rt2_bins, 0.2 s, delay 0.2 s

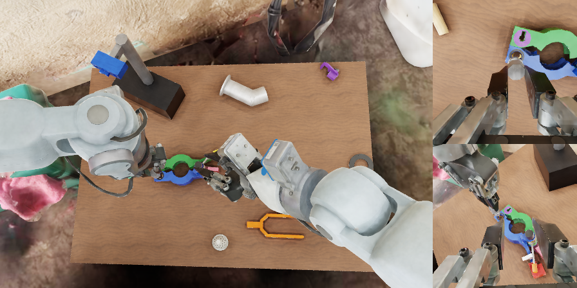R 303 -93 251, 32 73 -60, 81 -54 -22, 30. L 302 21 167, -1 3 -100, 32 -95 -3, 16. Camera 147 -199 967, 26 11 -96, 3 -99 -11

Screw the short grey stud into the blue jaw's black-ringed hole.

0 132 126 116 131 126 140 178 129 128 129 128 127 128 254
